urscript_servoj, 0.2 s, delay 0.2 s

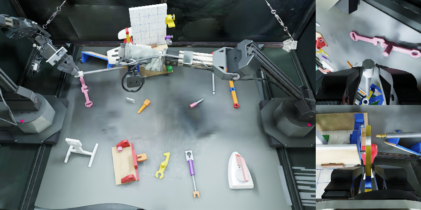R joints -7 50 -51 -42 78 -102, 221 127 156, 68 14 -72, -18 98 2, 10. L joints 91 -2 49 -38 72 -90, 179 340 89, -33 -59 -73, 83 19 -53, 19. Camera -428 0 810, 54 2 -84, 2 -100 -1
servoj([-0.1295, 0.8740, -0.8983, -0.7384, 1.3600, -1.7874]) # right
rq_move(215) # right
servoj([1.5917, -0.0397, 0.8580, -0.6565, 1.2493, -1.5794]) # left
rq_move(174) # left

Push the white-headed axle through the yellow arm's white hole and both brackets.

servoj([-0.1309, 0.8987, -0.8964, -0.7345, 1.3565, -1.7885]) # right
rq_move(255) # right
servoj([1.5880, -0.0397, 0.8580, -0.6576, 1.2483, -1.5801]) # left
rq_move(255) # left
